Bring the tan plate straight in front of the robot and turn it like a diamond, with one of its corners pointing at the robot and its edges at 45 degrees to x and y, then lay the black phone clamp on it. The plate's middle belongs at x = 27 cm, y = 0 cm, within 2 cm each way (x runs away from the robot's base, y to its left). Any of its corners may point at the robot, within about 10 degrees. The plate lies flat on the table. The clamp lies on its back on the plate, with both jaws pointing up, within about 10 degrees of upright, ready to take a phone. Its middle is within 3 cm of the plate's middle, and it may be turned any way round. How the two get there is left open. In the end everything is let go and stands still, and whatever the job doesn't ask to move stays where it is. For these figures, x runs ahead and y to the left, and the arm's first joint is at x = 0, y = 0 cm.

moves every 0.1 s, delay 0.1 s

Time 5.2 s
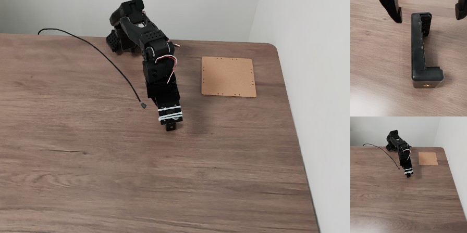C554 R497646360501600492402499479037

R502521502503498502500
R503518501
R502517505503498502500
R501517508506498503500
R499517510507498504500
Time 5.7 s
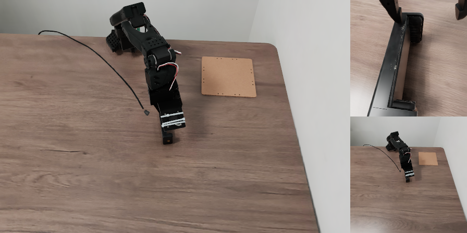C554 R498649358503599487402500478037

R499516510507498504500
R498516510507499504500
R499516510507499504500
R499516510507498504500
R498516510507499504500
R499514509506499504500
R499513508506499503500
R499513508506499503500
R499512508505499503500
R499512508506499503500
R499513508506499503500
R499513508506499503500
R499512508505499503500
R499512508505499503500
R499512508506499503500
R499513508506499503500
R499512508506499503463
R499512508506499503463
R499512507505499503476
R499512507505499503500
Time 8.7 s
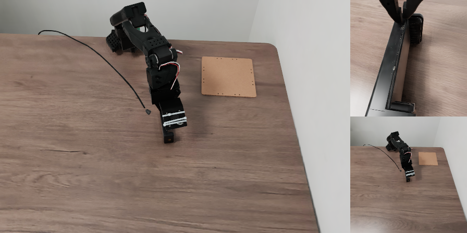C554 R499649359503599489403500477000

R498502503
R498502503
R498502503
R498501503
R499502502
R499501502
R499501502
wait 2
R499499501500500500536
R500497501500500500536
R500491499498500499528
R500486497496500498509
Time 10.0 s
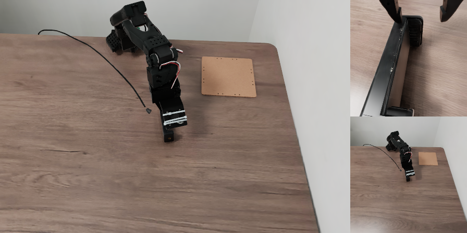C554 R499649360501600491403499476030

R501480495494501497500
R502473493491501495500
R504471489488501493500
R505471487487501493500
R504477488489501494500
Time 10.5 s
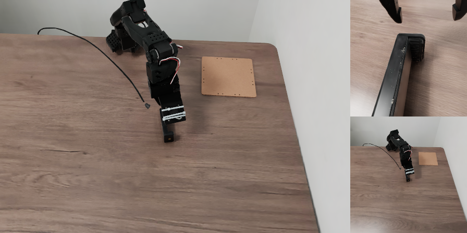C554 R498647364499600497403498476035

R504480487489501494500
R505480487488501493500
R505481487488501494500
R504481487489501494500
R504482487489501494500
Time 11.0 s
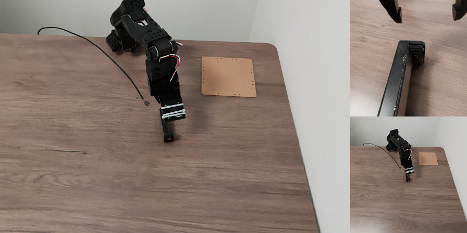C554 R497646364499600497403498476035

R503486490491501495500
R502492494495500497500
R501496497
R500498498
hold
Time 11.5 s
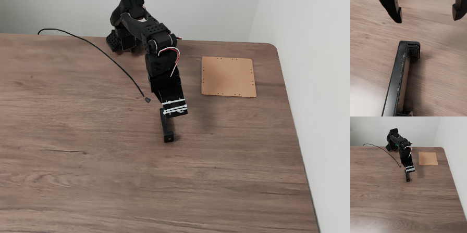C554 R499642361503599488403500476035

hold
R496503495499504499500
R491507490499509499500
R489517488501511500500
R491525489502510500500
R496528493502506501500
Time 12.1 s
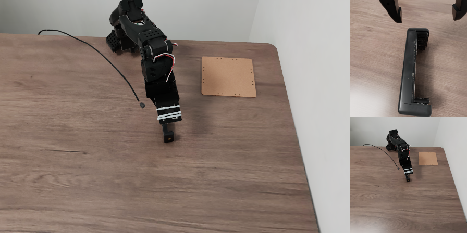C554 R497646358504599486402501482035

R500526496
R502519499501500501500
R502513502
R501507502
R500505502
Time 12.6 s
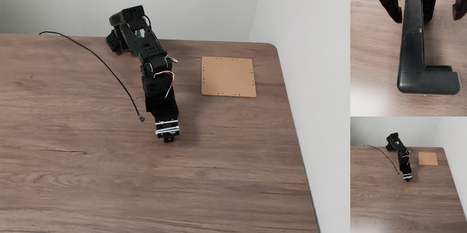C554 R497653355504599484401501485035

R499504502
R499503502
R499503502
R499503501
R500502501
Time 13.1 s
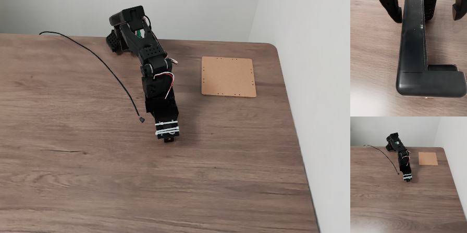C554 R497654355503599485401501485035

hold
hold
hold
R500500500500500500465
R499501500500500500465
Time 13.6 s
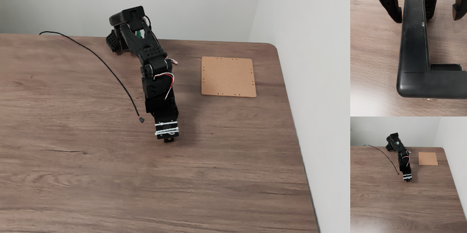C554 R497654355503599486401501486029

R500501500500500500477
R500500500500500500490
R500500500500500500490
R500500500500500500490
R500497500
R500494500
R501491500
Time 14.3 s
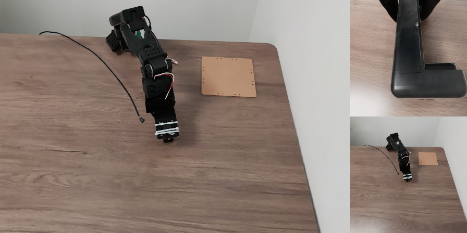C554 R497654355503599486401501486011

R501487500498500499490
R501490498497500499490
R501493498
R500496499
R500496499
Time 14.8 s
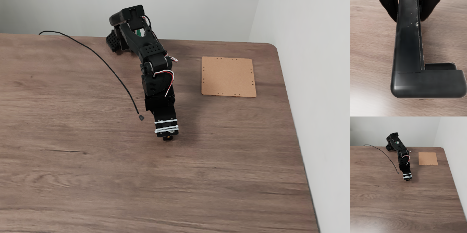C554 R496653356503599486401501486011

R501496499
R501495498
R500496499
R501497499
hold
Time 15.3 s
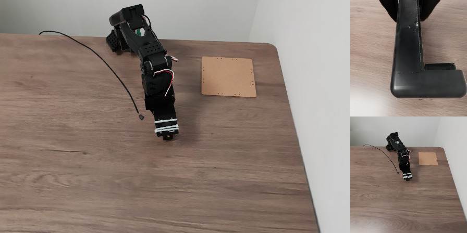C554 R496652356503599486401501486011

hold
hold
R492499503501506500490
R484499505501511499490
R469498511501522498490
R456497515502533498490
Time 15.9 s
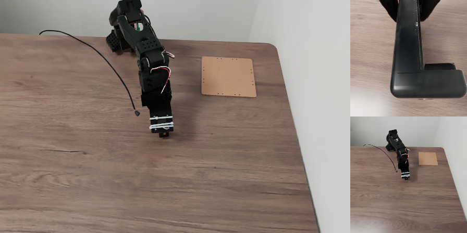C554 R495651357503599486400502491011

R450497518503538497490
R451498518502539497490
R452498518502541497490
R453499518502542497490
R454501516501542497490
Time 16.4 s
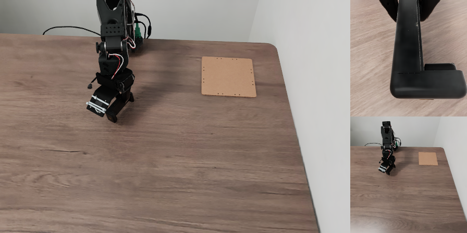C554 R471649366499599489418505556011

R455503516501542498490
R456503516501542498490
R456503517500543498490
R457504516500542498490
R459505516501540498490
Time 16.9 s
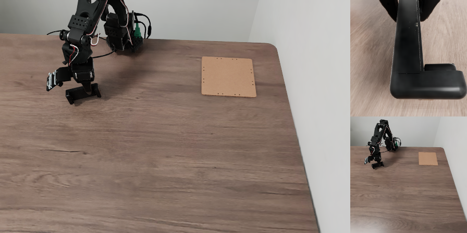C554 R446650375495600493489507599011

R471508511500528498490
R481510506500518499490
R492509502500508500490
R497507500
R500506501
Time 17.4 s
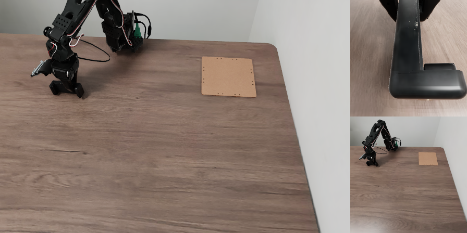C554 R435653379494600494525508596011

R500504502
R501504502
R501504503
R501504503
R501504503
R500504502
R500503502
R501502502
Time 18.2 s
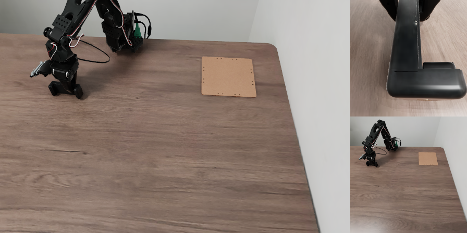C554 R434653378493599492525509596011

R501502502
R500502502
R501501502
R501501502501500499526
R500501502501500500526
R500494501499500501520
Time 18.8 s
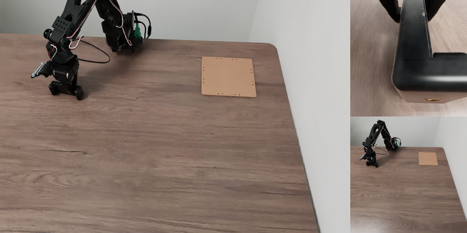C554 R435655379495600495526507596023

R500487500498500501505
R504477499498497501500
R507469495497493502500
R523471486495477504500
R538476479493463505500
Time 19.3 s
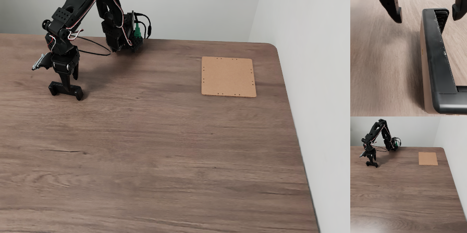C554 R438648381496600497522504597035

R551483480493453505500
R558489483493449505500
R562494489492447505500
R562495493491447504500
R562496500491447504500
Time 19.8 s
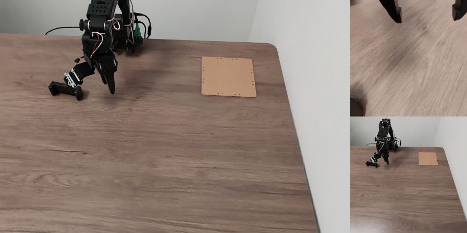C554 R464643372498599484442512581035

R563497504490447503500
R564498511490447502500
R564499516490447502500
R562501522490449501500
R562502526490450500500
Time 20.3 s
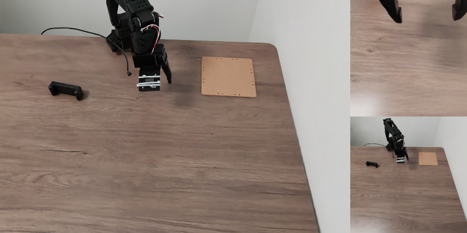C554 R496643377514595474401514499035

R560502531490452499500
R559501533489453498500
R556501537489455497500
R555501540489457496500
R552501544490459495500
